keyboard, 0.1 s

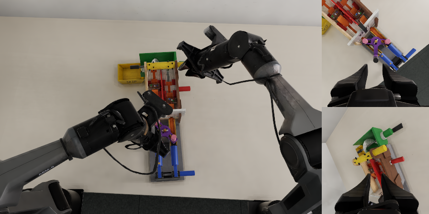R 70 648 387, -53 82 21, 73 57 -37, 21. L -39 642 182, 13 98 15, 73 1 -69, 30. Camera 840, -1 93 38, 100 1 0

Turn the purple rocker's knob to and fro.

R> x1 L> a1 f1
